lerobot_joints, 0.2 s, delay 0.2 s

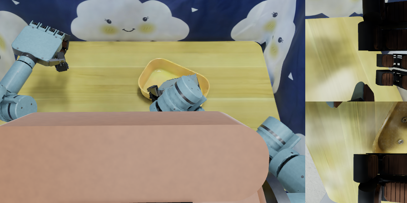R joints 145 -112 -134 -68 -21 101 29, 358 -109 74, -64 -17 -75, -66 63 41, 142, tips -77 -43 123, -125 -203 93, -99 -215 89, -14 -82 62, 5 -92 53. L joints -31 104 -118 121 -12 -87 32, 507 273 166, 2 16 -99, 100 8 3, 20, tips -72 82 101, -70 109 105, -48 122 106, -12 82 60, 8 91 52. Camera 8 -14 846, 44 -2 -90, -1 -100 1
{"right_j1.pos": 144.7, "right_j2.pos": -111.5, "right_j3.pos": -133.9, "right_j4.pos": -68.2, "right_j5.pos": -21.4, "right_j6.pos": 100.8, "right_j7.pos": 29.1, "right_grip.pos": 98, "right_thumb_x.pos": -77.2, "right_thumb_y.pos": -43.2, "right_thumb_z.pos": 123.4, "right_index_x.pos": -124.9, "right_index_y.pos": -203.1, "right_index_z.pos": 92.6, "right_middle_x.pos": -99.1, "right_middle_y.pos": -214.9, "right_middle_z.pos": 88.7, "right_ring_x.pos": -14.1, "right_ring_y.pos": -81.7, "right_ring_z.pos": 62.1, "right_little_x.pos": 5.4, "right_little_y.pos": -92.3, "right_little_z.pos": 53.2, "left_j1.pos": -31.2, "left_j2.pos": 104.2, "left_j3.pos": -117.9, "left_j4.pos": 120.5, "left_j5.pos": -12.1, "left_j6.pos": -86.9, "left_j7.pos": 32.5, "left_grip.pos": 14, "left_thumb_x.pos": -71.8, "left_thumb_y.pos": 82.0, "left_thumb_z.pos": 100.5, "left_index_x.pos": -69.7, "left_index_y.pos": 108.7, "left_index_z.pos": 105.0, "left_middle_x.pos": -48.0, "left_middle_y.pos": 121.9, "left_middle_z.pos": 105.8, "left_ring_x.pos": -12.1, "left_ring_y.pos": 81.9, "left_ring_z.pos": 59.7, "left_little_x.pos": 8.3, "left_little_y.pos": 91.3, "left_little_z.pos": 52.0}

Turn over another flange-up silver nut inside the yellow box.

{"right_j1.pos": 144.8, "right_j2.pos": -112.1, "right_j3.pos": -134.1, "right_j4.pos": -67.5, "right_j5.pos": -21.6, "right_j6.pos": 100.3, "right_j7.pos": 29.6, "right_grip.pos": 100, "right_thumb_x.pos": -77.0, "right_thumb_y.pos": -43.3, "right_thumb_z.pos": 123.3, "right_index_x.pos": -124.7, "right_index_y.pos": -202.9, "right_index_z.pos": 92.7, "right_middle_x.pos": -98.7, "right_middle_y.pos": -214.3, "right_middle_z.pos": 89.4, "right_ring_x.pos": -14.1, "right_ring_y.pos": -81.4, "right_ring_z.pos": 61.6, "right_little_x.pos": 5.4, "right_little_y.pos": -92.1, "right_little_z.pos": 52.8, "left_j1.pos": -31.2, "left_j2.pos": 104.2, "left_j3.pos": -117.9, "left_j4.pos": 120.5, "left_j5.pos": -12.1, "left_j6.pos": -86.9, "left_j7.pos": 32.5, "left_grip.pos": 15, "left_thumb_x.pos": -72.3, "left_thumb_y.pos": 82.3, "left_thumb_z.pos": 100.3, "left_index_x.pos": -69.8, "left_index_y.pos": 108.9, "left_index_z.pos": 105.1, "left_middle_x.pos": -48.1, "left_middle_y.pos": 122.2, "left_middle_z.pos": 106.0, "left_ring_x.pos": -12.1, "left_ring_y.pos": 82.1, "left_ring_z.pos": 60.2, "left_little_x.pos": 8.3, "left_little_y.pos": 91.3, "left_little_z.pos": 52.1}
